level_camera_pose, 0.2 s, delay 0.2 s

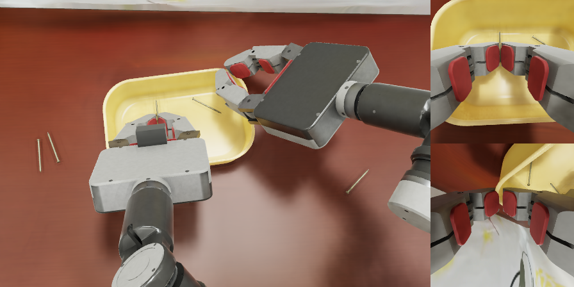R 41 712 323, -54 71 44, -63 0 -78, 9. L -75 739 243, -7 80 60, 99 0 10, 10. Camera 769, 3 96 27, 100 -3 0
R510678331446571544437500422009 L481685311493580560599500510010

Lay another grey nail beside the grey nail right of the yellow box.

L481678311494582557599500510010
